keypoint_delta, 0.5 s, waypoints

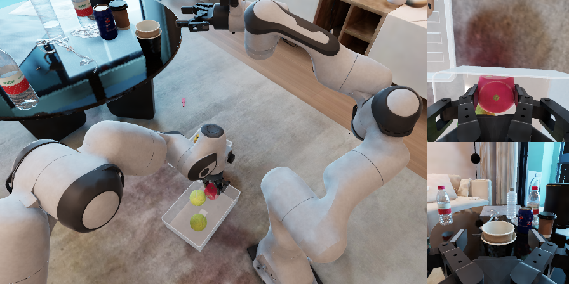R -104 401 865, -99 5 12, 12 0 99, 85. L -3 924 552, 0 100 0, 84 0 -54, 46. Camera 973, 0 76 65, 100 0 0

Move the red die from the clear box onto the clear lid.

R500500500499500495500500504 L495401509466500521534500479
